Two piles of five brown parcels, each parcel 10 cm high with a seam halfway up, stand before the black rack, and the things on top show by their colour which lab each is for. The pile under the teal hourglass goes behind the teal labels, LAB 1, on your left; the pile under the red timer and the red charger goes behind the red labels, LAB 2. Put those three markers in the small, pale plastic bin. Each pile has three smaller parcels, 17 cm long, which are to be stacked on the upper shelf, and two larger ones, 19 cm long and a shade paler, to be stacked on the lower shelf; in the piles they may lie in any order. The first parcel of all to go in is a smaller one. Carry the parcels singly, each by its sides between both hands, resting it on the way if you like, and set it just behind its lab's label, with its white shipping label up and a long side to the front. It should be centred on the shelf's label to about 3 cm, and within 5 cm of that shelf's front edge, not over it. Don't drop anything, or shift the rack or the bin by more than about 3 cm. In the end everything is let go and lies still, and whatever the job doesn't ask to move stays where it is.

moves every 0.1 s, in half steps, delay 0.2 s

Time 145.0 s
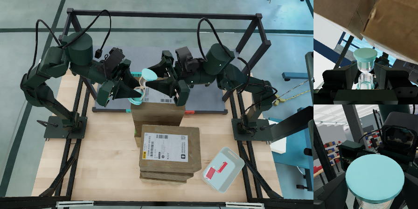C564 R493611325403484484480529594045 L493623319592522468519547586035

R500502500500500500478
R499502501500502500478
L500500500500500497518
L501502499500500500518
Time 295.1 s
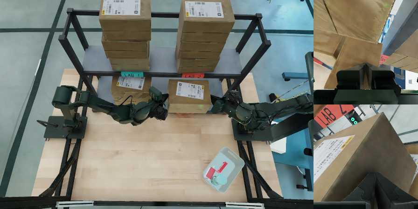C564 R568704362434521572567560544000 L519702364572513568493403525000

R504500513500504508500 L512500513
R504500513500504508500 L509498513500496500500
R505498520499506511500 L512498519499494501500
R507502526499506511500 L514500525499492501500
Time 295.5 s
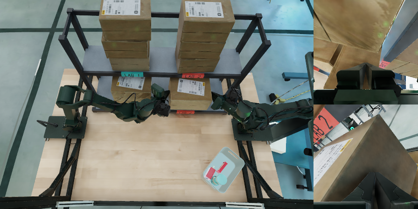C564 R570704367437517576565564540000 L521703369568514572493403525000

R504502523499506511500 L513500526499492501500
R503500521499506511500 L511498522499492501500
R503498521499506511500 L511500522500492503500
R504500523499506511500 L511500522501492501500
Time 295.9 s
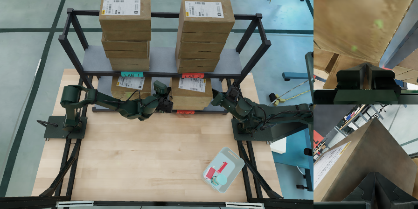C564 R572705372441512580562569536000 L522704375563515576494403525000

R503502524501506510500 L510502526500490503500
R503502524502504511500 L510502526500490503500
R501502516500502508500 L507500517500494500500
R498508507 L507506505
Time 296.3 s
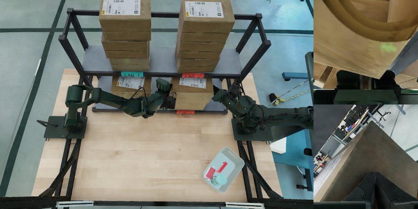C564 R573705378444507583558574533000 L524705380556517581495403524000

R497514500 L504512499
R497518497 L504516496
R496514496 L503514497
R504504499501500501500 L496506498500500500500
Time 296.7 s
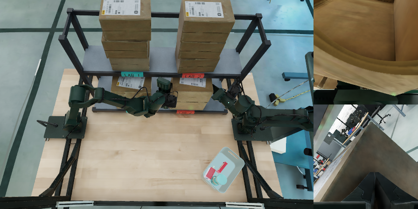C564 R573708379445507583558575532000 L524707381555517582494403524000

R513494502 L489500502
R517488495 L485492495
R518488490 L481482490
R515488490 L484482488
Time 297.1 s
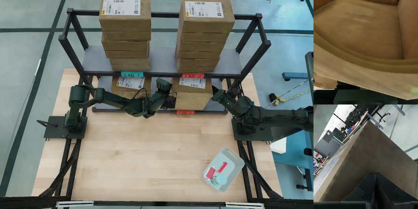C564 R575709378444508582558574533000 L522708381556517581494403524000

R521476476496500496500 L479474476491500487500
R525466459492498488500 L471464462485502474500
R528460451491496484500 L467460451481504466500
R530458452491496487500 L467460451478504466500
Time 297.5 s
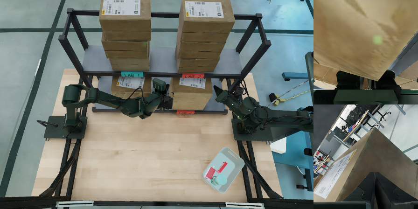C564 R579704373443511582561573532000 L518703376558516580486406530000

R530456452491496487540 L467458454478504466540
R519474473495498491540 L482474473486502481540
R508488491499500499531 L493490493495500494531
R499498499499500501511 L499498501500500500512
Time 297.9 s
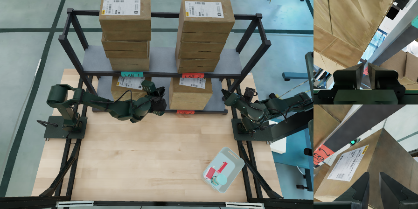C564 R585696365443520580566569529029 L513695367563514576468415543028

R500498500
hold
hold
hold
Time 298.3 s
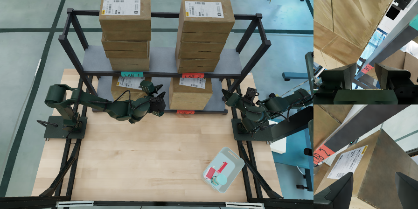C564 R584696364443520579566570529040 L512696367563515576468415542039

hold
hold
hold
hold
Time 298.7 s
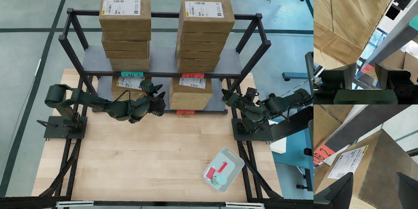C564 R584696364443520579565570529040 L512695367563514576468415542039

hold
hold
hold
hold
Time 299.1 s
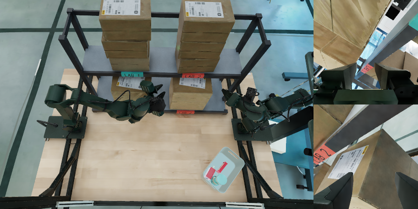C564 R584696364443520579565570529040 L512695367563514576468415542039

hold
hold
hold
hold
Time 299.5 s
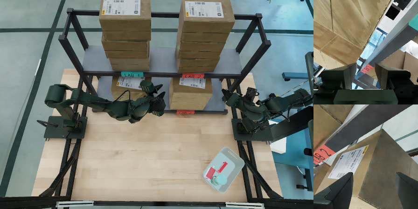C564 R584696364443520579565570529040 L512695367563514576468415542039

done
